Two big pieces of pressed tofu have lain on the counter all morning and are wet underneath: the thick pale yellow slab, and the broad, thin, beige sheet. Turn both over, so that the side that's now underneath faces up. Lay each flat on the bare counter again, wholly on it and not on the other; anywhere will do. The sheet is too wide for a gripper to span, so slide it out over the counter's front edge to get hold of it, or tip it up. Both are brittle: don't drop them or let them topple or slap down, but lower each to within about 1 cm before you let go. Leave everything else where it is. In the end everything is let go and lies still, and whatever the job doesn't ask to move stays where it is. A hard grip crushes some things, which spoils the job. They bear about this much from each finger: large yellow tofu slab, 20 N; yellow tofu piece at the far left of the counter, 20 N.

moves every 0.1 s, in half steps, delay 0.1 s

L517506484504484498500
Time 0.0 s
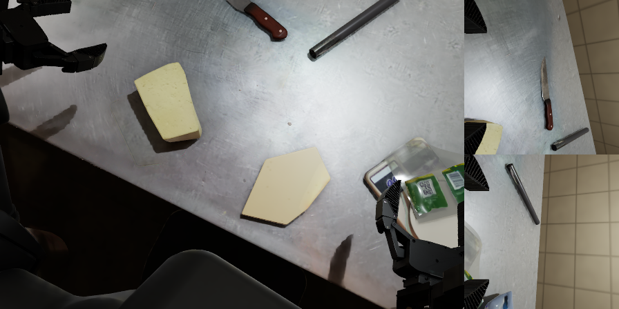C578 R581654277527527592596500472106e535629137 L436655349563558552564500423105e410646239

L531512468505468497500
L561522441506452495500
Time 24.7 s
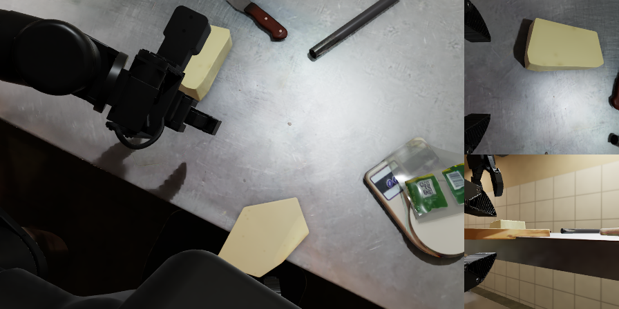C578 R517691236496502600500600499045e556626135 L479663309513596524588500453089e391570298

R496494548503502501490
R496494528503502501490
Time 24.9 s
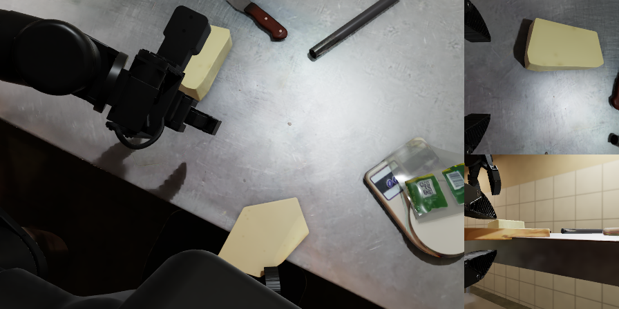C578 R517691241497501600500600499039e556627137 L479663309513596524588500453089e391570298

R497494512503500501490
R499496503501500502490
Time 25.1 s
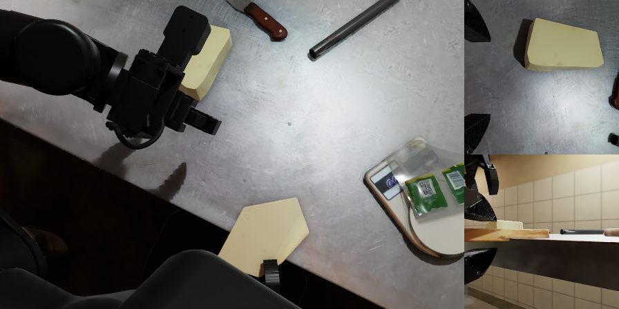C578 R517691243497501600500600499033e555628138 L479663309513596524588500453089e391570298

R499496503500500500490
R499496503500500500490
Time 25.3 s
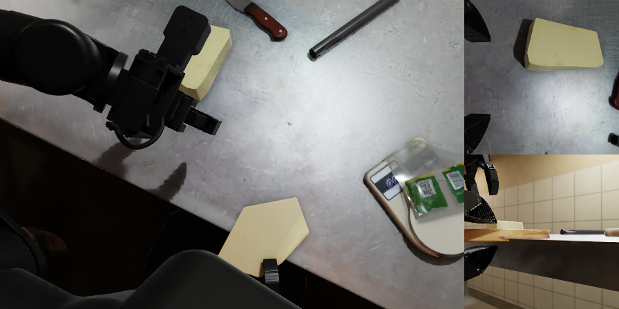C578 R517691243497501600500600499027e555628138 L479663309513596524588500453089e391570298

R498496501502500499490
R500498500500500500490
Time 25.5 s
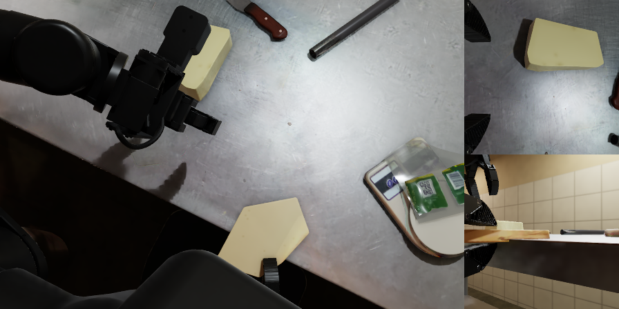C578 R516690243497500600500600500021e555628138 L479663309513596524588500453089e391570298

R500500500500500500491
R500500500500500500492
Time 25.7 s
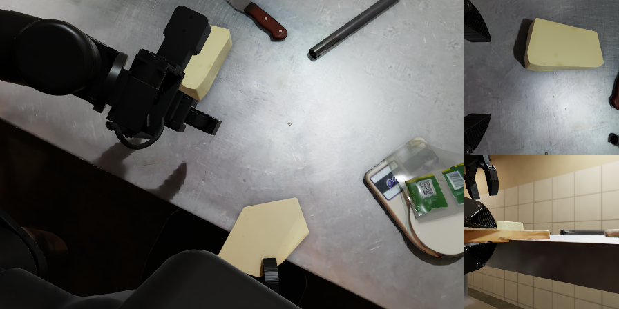C578 R516690243497500600500600500015e555628138 L479663309513596524588500453089e391570298

R500498500500500500495
hold
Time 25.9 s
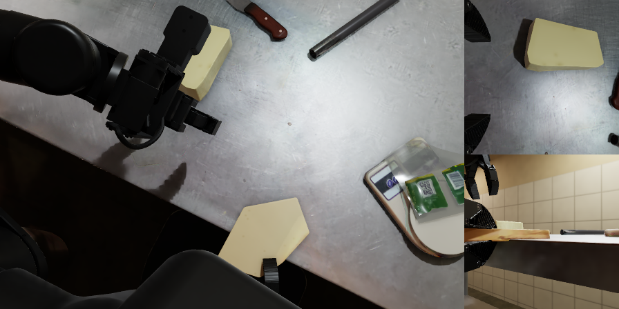C578 R517690243497501600500600499013e555628138 L479663309513596524588500453089e391570298

hold
R498498501502500499505
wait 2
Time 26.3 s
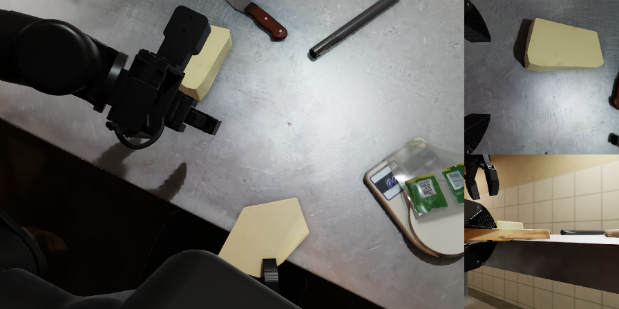C578 R516690243497500600500600500013e555628138 L479663309513596524588500453089e391570298

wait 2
R501484502
R501466502
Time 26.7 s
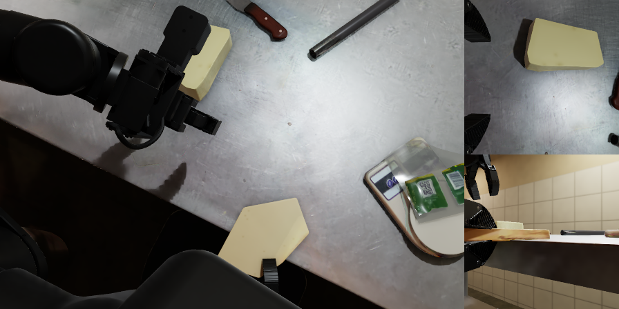C578 R516690243497500600501600500013e555628137 L479663309513596524588500453089e391570298

R508438512501498473500
R512422521503496448500
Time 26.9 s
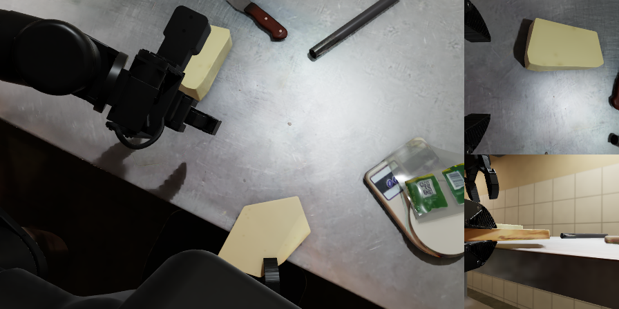C578 R517686244496500600505600500013e556627137 L479663309513596524588500453089e391570298

R517414527506496436500
R515422528505496429500
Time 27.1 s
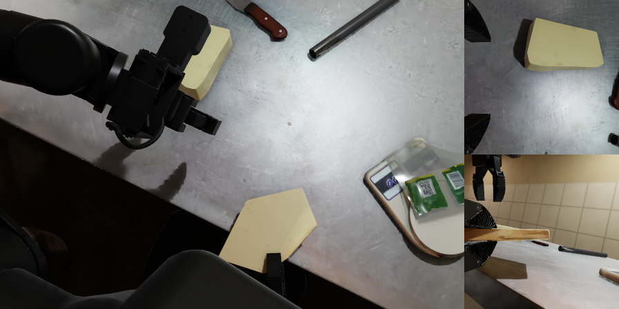C578 R518678247495500600527596501013e558625135 L479663309513596524588500453089e391570298

R520428528506498427500
R523434527505498425500
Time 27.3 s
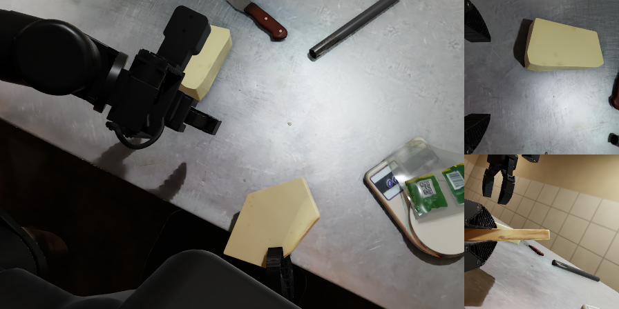C578 R519670250492500600552586504013e560623135 L479663309513596524588500453089e391570298

R523444522507498424500
R521450521508496426500
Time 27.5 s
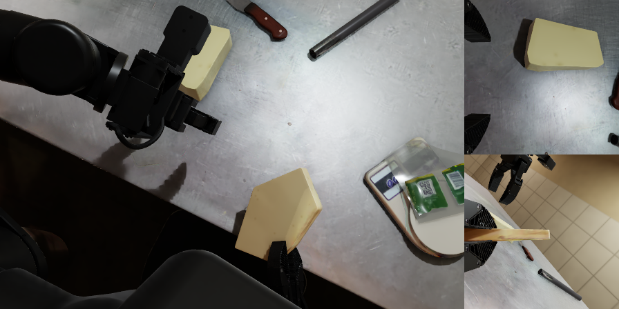C578 R520663252491500600573568506013e563621134 L479663309513596524588500453089e391570298

R519462518508496426500
R520464515510498425500e510470482
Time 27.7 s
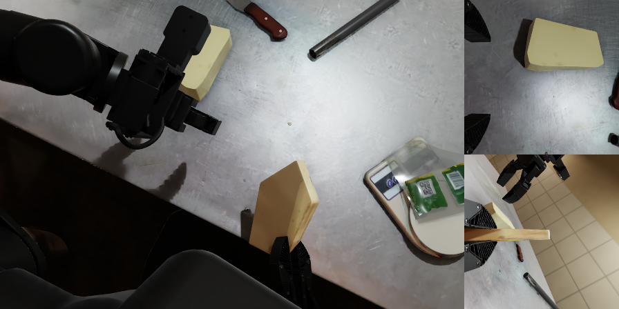C578 R521659254489500599589545510013e565619133 L479663309513596524588500453089e391570298

R515480509510498425500e501472482
R515488504510498425500
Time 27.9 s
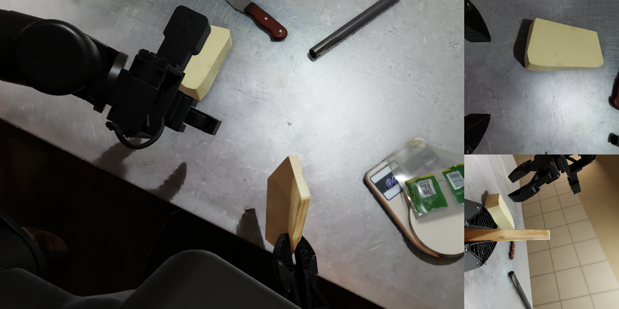C578 R522656255487500599598518513013e567616132 L479663309513596524588500453089e391570298

R510500498510498425500
R508506494512498426500
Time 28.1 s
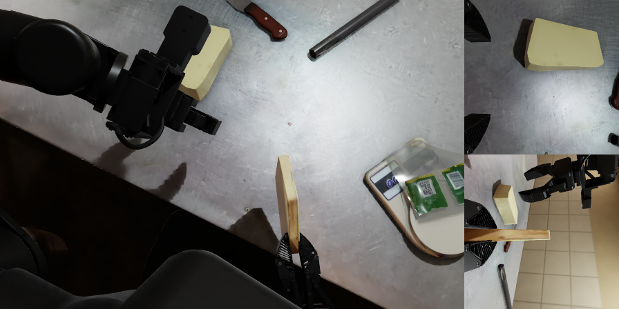C578 R523656255485500599598489515013e567614130 L479663309513596524588500453089e391570298

R503522488512498426500
R502530486512498426500
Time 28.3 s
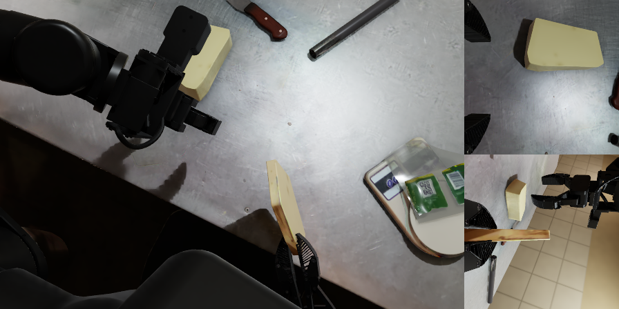C578 R523658254484500599591462515013e567612129 L479663309513596524588500453089e391570298

R499542478513498428500
R497552475513498428500
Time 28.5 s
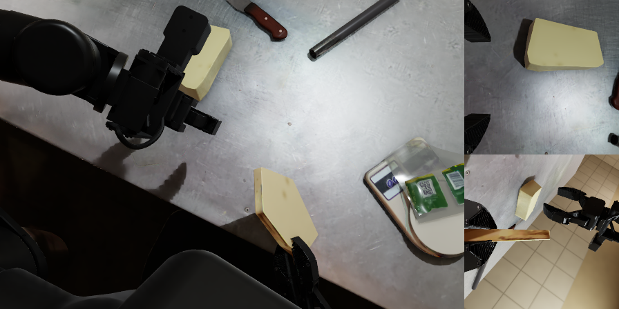C578 R522661252482499598577438514013e565612129 L479663309513596524588500453089e391570298

R496560471511498429500
R494558472513498432500
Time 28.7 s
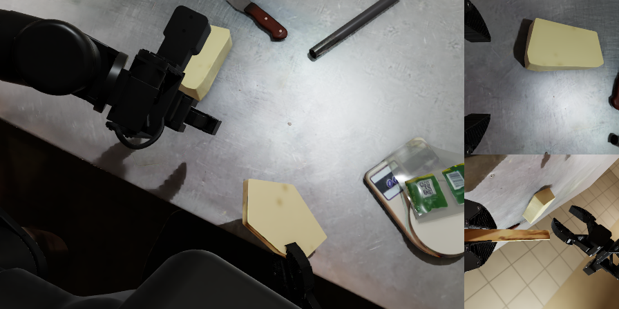C578 R521667250480500598557419511013e563612128 L479663309513596524588500453089e391570298

R493556470513498441500
R492552473512498448500
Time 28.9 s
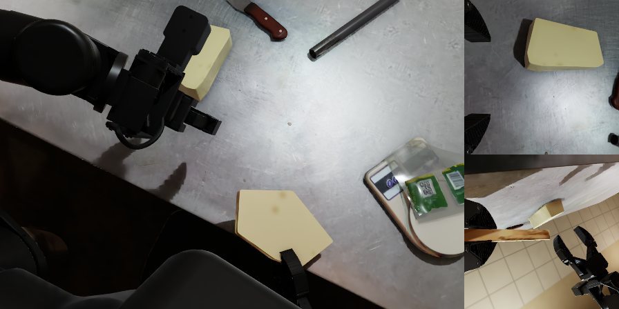C578 R520672247479500598535407508013e560613128 L479663309513596524588500453089e391570298

R491546476511500451500
R492544477510500456500
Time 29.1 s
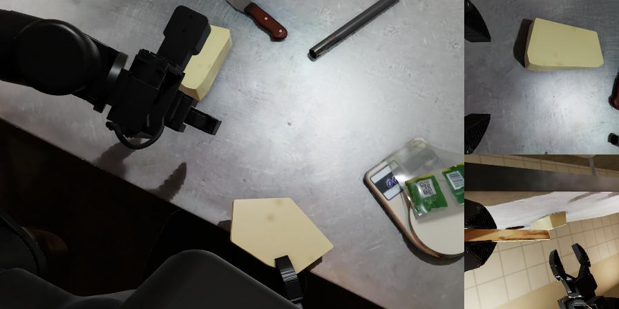C578 R520678244478500597516401504013e557615128 L479663309513596524588500453089e391570298

R493538485506500475500
R498536496503500492500
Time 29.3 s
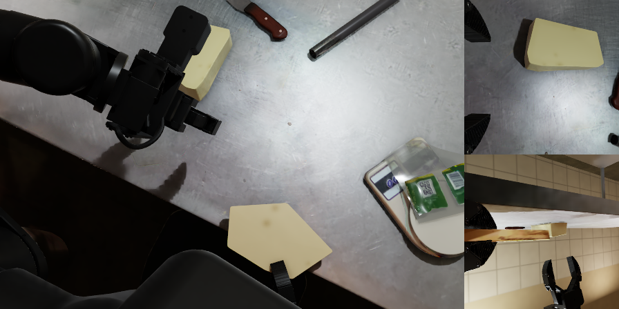C578 R519682242477501597502400501012e554616128 L479663309513596524588500453089e391570298

R500528500
R500526500
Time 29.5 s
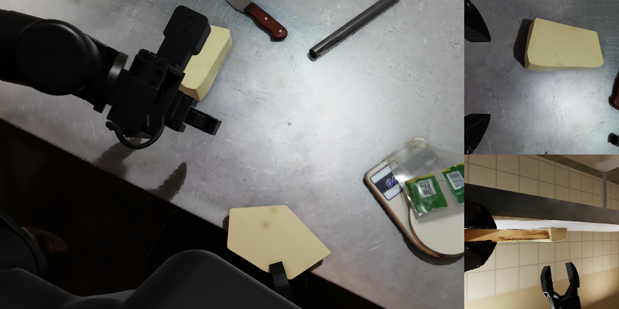C578 R519686241477500597500400500012e553618129 L479663309513596524588500453089e391570298

R498520501
R498514501
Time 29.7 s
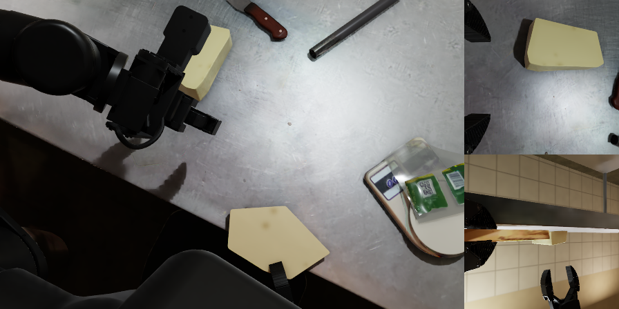C578 R519688241477501597500400500012e552620130 L479663309513596524588500453089e391570298

R498504501
hold
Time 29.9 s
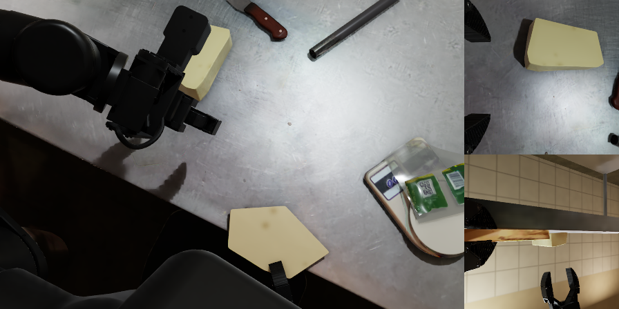C578 R519690241477500597499400500012e552621131 L479663309513596524588500453089e391570298

R498496501
R498496501
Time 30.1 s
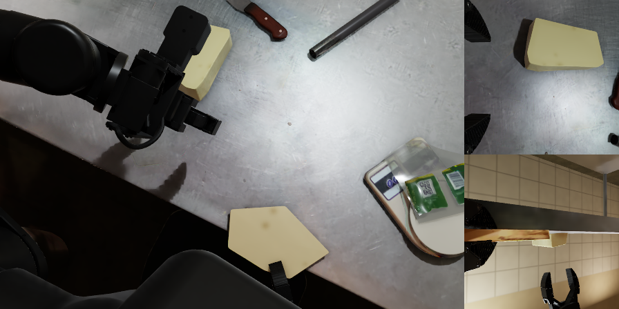C578 R519690241477500597500400500012e552621131 L479663309513596524588500453089e391570298

R498496501
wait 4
R498500501500500500538
R498500501500500500538
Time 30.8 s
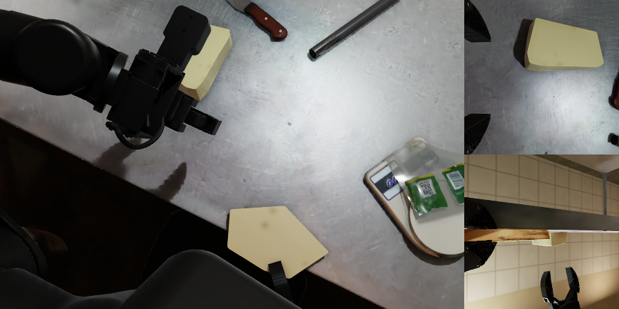C578 R519690242477500597500400500016e552621131 L479663309513596524588500453089e391570298

R500500500500500500530
R502502499500500500512
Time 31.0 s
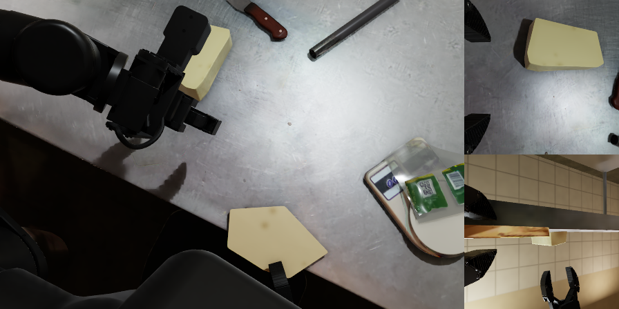C578 R518689242477500597500400500042e552621131 L479663309513596524588500453089e391570298

hold
hold
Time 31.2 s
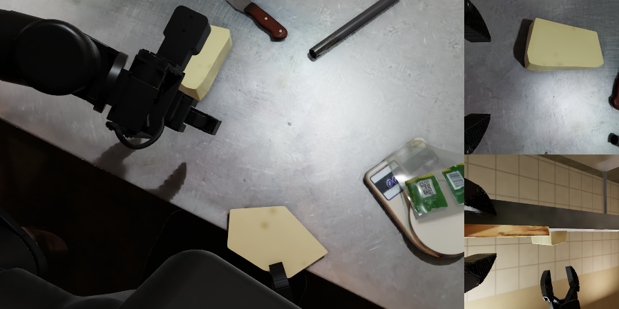C578 R518689242477499597500400499049e552621131 L479663309513596524588500453089e391570298

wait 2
R504502480
R509502463
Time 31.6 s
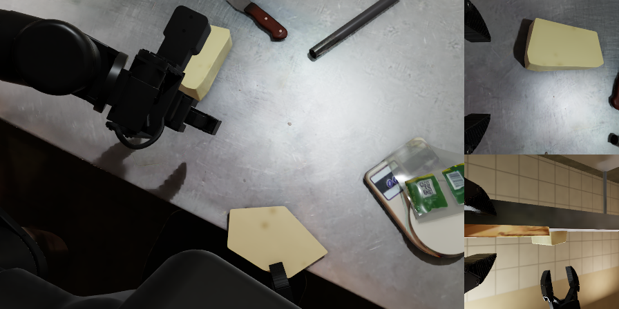C578 R518689241477499597500400499049e552621131 L479663309513596524588500453089e391570298

R515504442492504512500
R520502434489506525500
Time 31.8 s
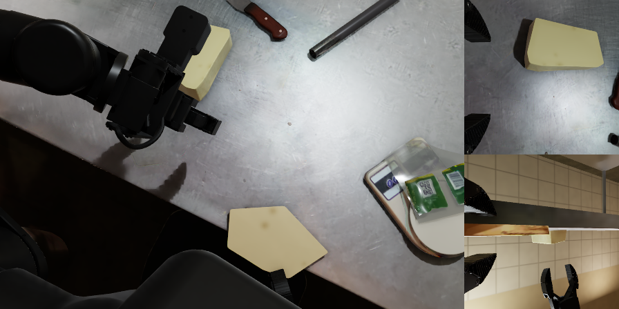C578 R520689237478499598502400500049e553619129 L479663309513596524588500453089e391570298

R513498457483512554500
R514496487474518578500
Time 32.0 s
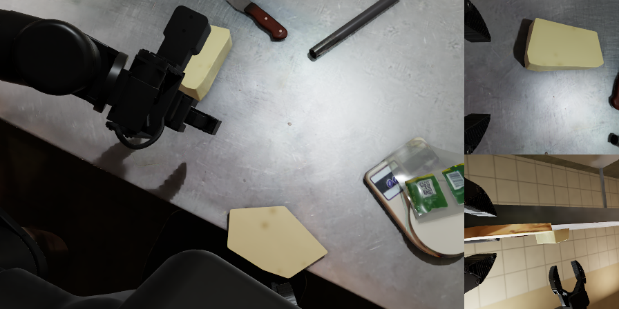C578 R522689231481501598516401504049e554616128 L479663309513596524588500453089e391570298

R509490500473520585500
R509488500474520587500
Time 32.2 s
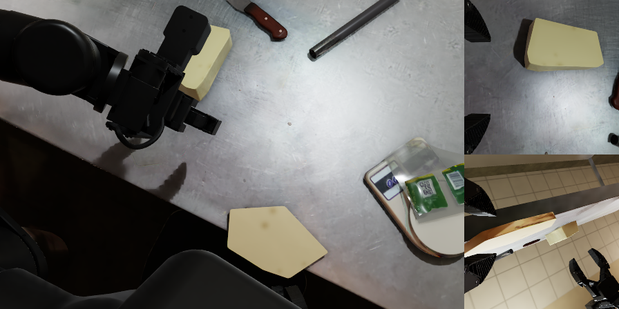C578 R523689231488507599546412511049e557614127 L479663309513596524588500453089e391570298

R509490500474522587506
R507488501474522587506
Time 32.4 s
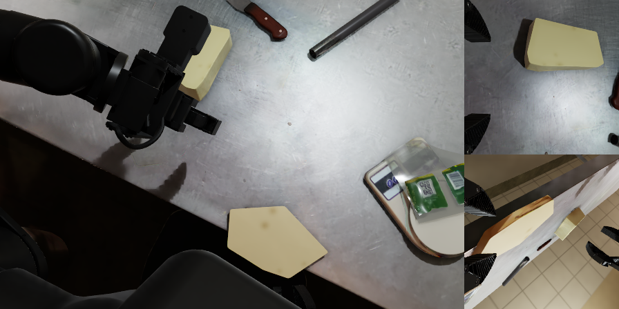C578 R525689231493514599572432514050e558612127 L479663309513596524588500453089e391570298

R502488499476518582506
R501490497478516576500
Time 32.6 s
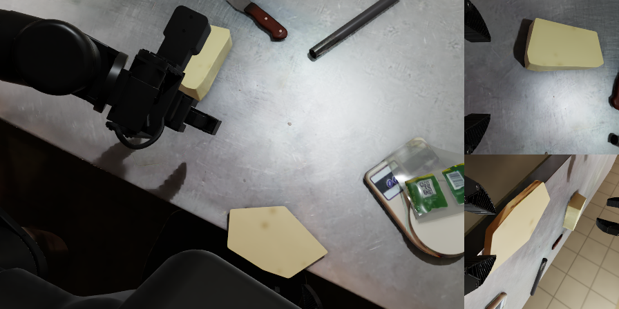C578 R526688231496522598591459513054e560610126 L479663309513596524588500453089e391570298

R499492498484514560500
R497492499488510545500
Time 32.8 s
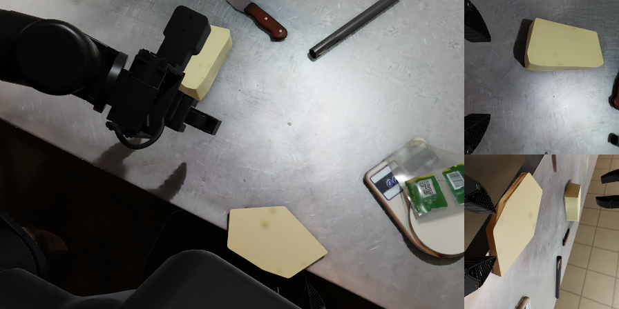C578 R527688231496528596598485509056e563609126 L479663309513596524588500453089e391570298

R495494498493504523500
R495494498498500505500
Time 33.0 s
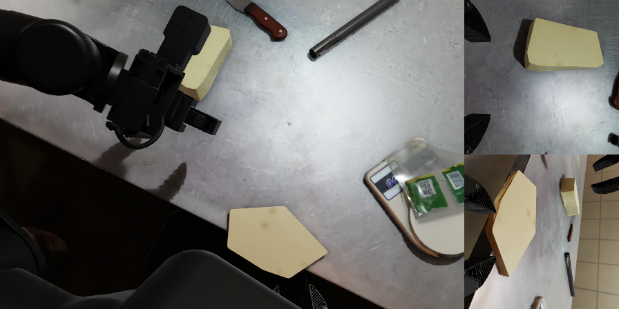C578 R527687231495531595600498506056e564608126 L479663309513596524588500453089e391570298

R495498498
hold
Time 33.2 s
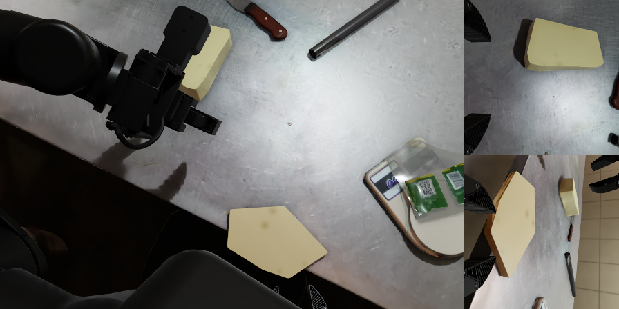C578 R527687231494531595600500506056e565607126 L479663309513596524588500453089e391570298

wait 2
R491502515
R486506531
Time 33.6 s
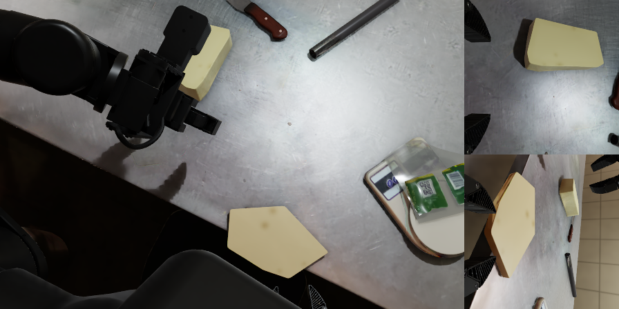C578 R527687231494532595600500506056e564608126 L479663309513596524588500453089e391570298

R486502542
R491500542
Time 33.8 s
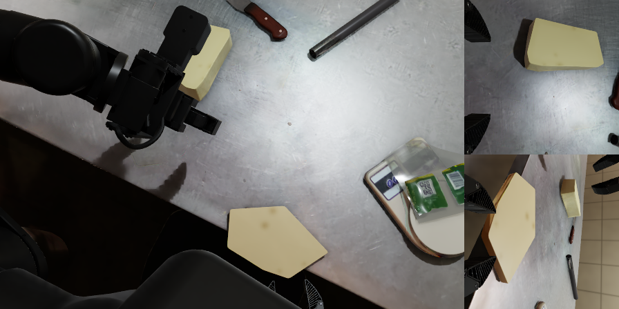C578 R525688234494532595600500506056e563609126 L479663309513596524588500453089e391570298

R491498544
R493496547
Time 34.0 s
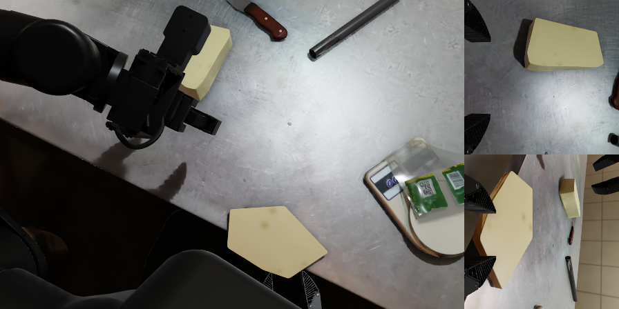C578 R524688238494532595600500506056e562612127 L479663309513596524588500453089e391570298

R493496552
R493496556
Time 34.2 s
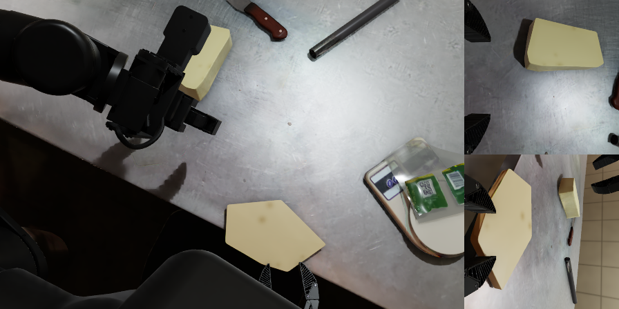C578 R523688242494532595600500506056e560614128 L479663309513596524588500453089e391570298

R494496558
R494494558
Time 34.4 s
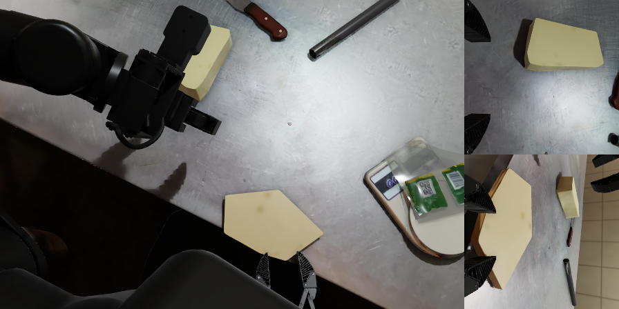C578 R522688248494532595600500506056e559616129 L479663309513596524588500453089e391570298

R495494555
R493496552
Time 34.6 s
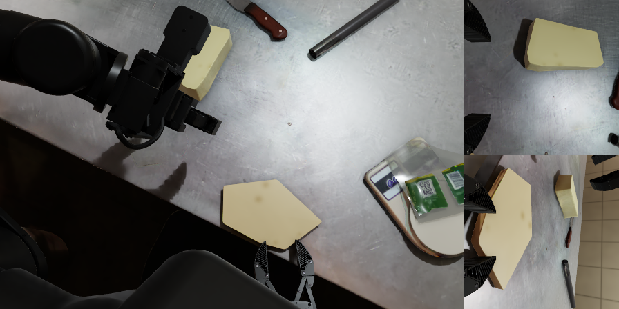C578 R522688253494532595600500506056e557619131 L479663309513596524588500453089e391570298

R496496530
R499496512
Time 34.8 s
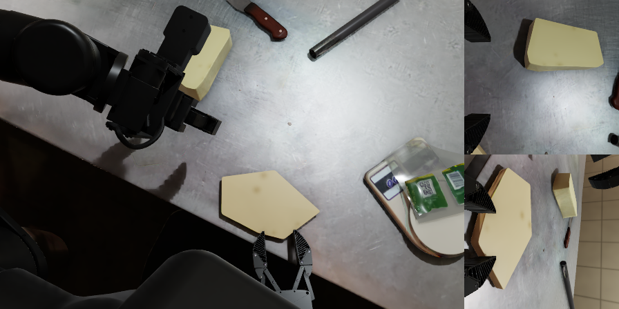C578 R521688257494532595600500506056e556622132 L479663309513596524588500453089e391570298

hold
hold
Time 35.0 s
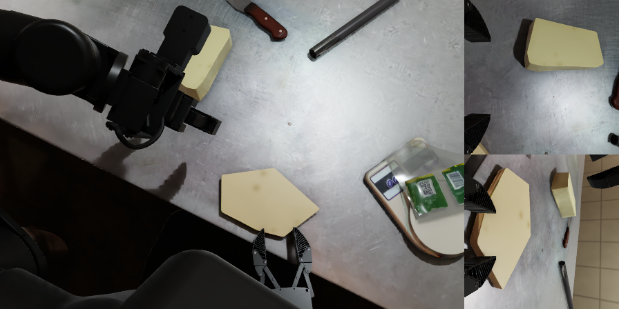C578 R521688258494531595600500506056e556622132 L479663309513596524588500453089e391570298

R503492488
R504486472
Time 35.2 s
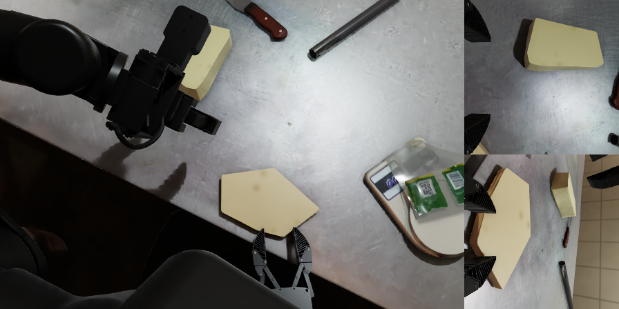C578 R521688257494531595600500506056e556622132 L479663309513596524588500453089e391570298

R509462452
R512442444
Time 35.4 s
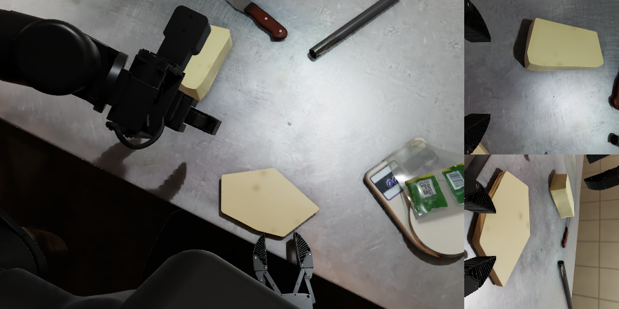C578 R521685254494531595600500506056e558619130 L479663309513596524588500453089e391570298

R508442455
R506456464
